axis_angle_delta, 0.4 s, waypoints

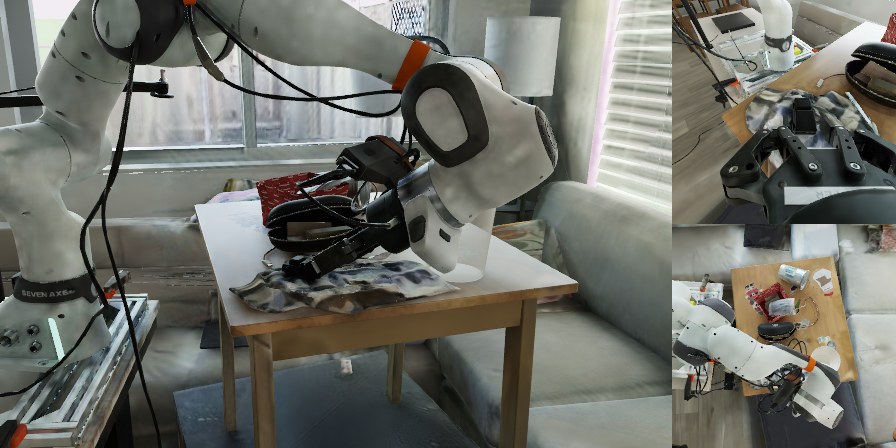R 428 -205 38, -71 42 -57, 52 85 -3, 48. Camera 389 -972 327, 8 95 -29, 100 -8 0

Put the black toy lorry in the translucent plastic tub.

position: -0.2 0.2 -0.2; rotation: -0.13 -0.96 -0.24 0.6; gripper: 4.8
